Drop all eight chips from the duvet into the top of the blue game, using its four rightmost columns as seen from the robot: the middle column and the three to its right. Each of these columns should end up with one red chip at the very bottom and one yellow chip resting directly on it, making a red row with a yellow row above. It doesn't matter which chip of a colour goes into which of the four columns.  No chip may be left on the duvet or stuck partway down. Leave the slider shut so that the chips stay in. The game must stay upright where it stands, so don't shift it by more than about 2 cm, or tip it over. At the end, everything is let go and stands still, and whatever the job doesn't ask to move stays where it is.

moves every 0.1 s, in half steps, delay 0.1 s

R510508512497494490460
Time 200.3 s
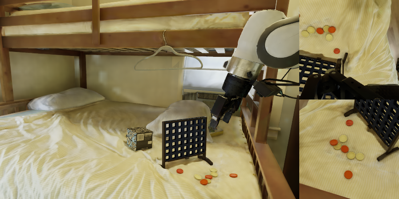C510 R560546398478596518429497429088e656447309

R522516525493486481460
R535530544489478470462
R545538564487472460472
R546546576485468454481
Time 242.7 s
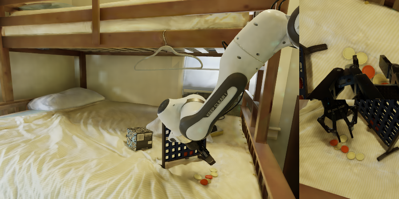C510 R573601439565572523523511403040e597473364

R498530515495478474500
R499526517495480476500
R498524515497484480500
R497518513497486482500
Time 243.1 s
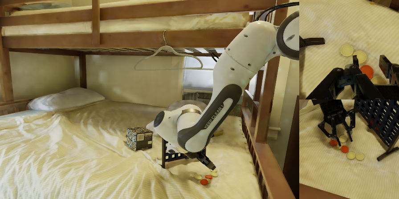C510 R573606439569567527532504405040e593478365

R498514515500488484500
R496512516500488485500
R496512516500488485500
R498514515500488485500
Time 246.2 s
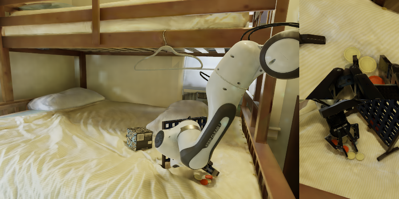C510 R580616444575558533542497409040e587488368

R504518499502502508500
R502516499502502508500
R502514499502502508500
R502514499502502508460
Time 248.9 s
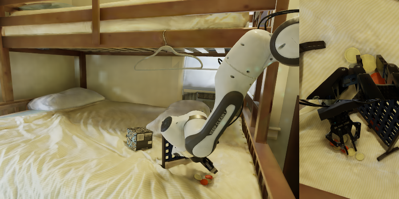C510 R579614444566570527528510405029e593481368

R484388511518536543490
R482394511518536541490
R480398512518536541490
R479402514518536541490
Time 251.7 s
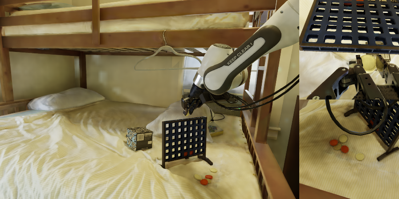C510 R549555470478586546411502454029e622454353

R496514516504506505490
R496510514503504503490
R497504513
R496498514
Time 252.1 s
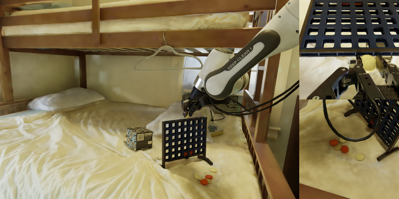C510 R549558470476585548410500456029e622454354

R496494514
R496494514
R496494514
R496494514
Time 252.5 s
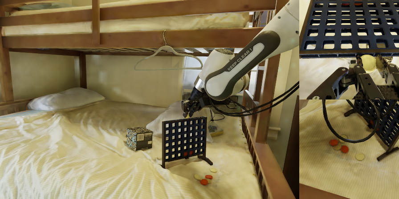C510 R549558471476584548410499457029e622455354

R493496512
R494498508
R495502505
R499504502
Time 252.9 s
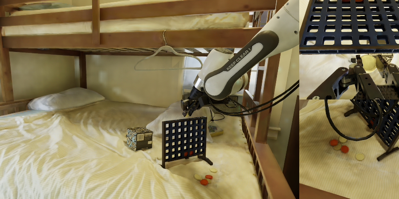C510 R548557472476584549410500457029e621455354

hold
hold
hold
R503498497
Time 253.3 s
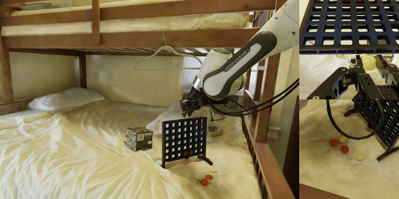C510 R548558472477584549410500457029e620455355

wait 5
R503502497
R503506497
R503506497
R503506497
R503506497
R503506497
R503504497
R501502498
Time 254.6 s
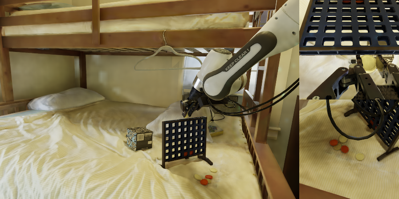C510 R548558472477585548410501457029e620455355

hold
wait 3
R500502500
R500508500
R502512499
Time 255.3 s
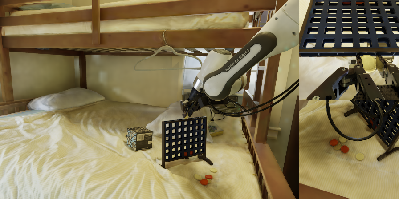C510 R548559472477585548410501457029e620455355

R500516500
R501514502
R499510504
R497508505
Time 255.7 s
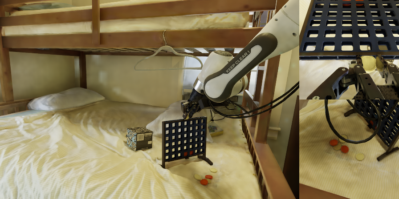C510 R549560471477585548410500457029e620455355

R497506505
R497504505
R497504505
R499502504
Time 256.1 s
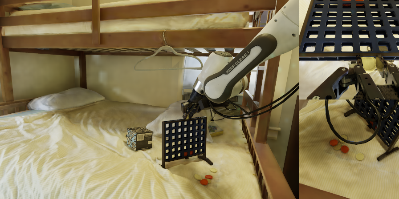C510 R549561471477585548410500456029e620456355

hold
hold
hold
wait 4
R498500501500502500518
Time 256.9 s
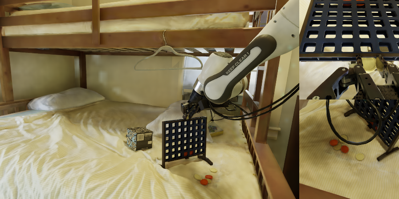C510 R549561472477584548410501456029e620456355

R498500501500502500518
R498500501500502500518
R498502501500500500511
hold
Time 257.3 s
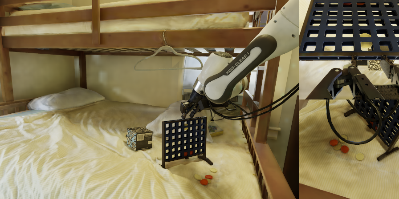C510 R549561472477584549410501457046e620456356

hold
hold
hold
hold
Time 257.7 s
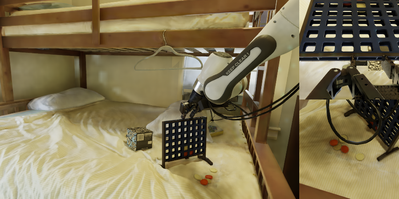C510 R549561472477584549410501457048e620456356

hold
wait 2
R501482498498492492493
R501464496496484485493
R509454481492474473495
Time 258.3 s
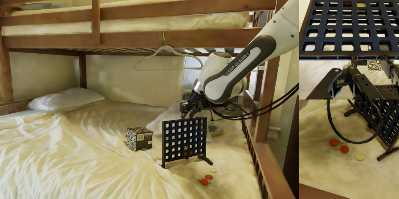C510 R548561472478584549410502456043e620456355

R515448465490466465500
R524460445489460461500
R531476433489458460500
R536498428489458460500
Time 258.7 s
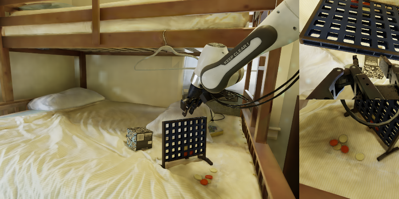C510 R549556469484589543419513443040e621455353

R538514427489458460500
R536526430489458460500
R536532428489458460500
R536536430488458458500
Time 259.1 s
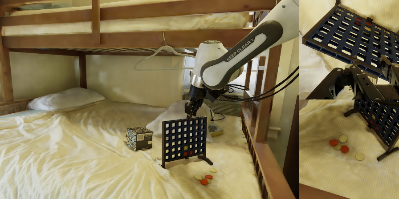C510 R553558462495593537436525428040e622453351

R535538430488458458500
R534540435489456460500
R531542439487456460500
R530546444487458460500
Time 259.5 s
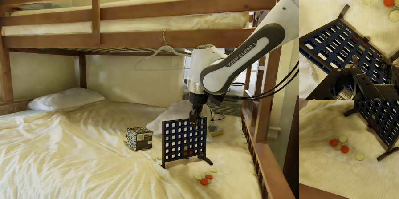C510 R556564454507594533457532416040e621453351

R529550448486458458500
R526552451488458458500
R524554452488458458500
R523556454487458460500
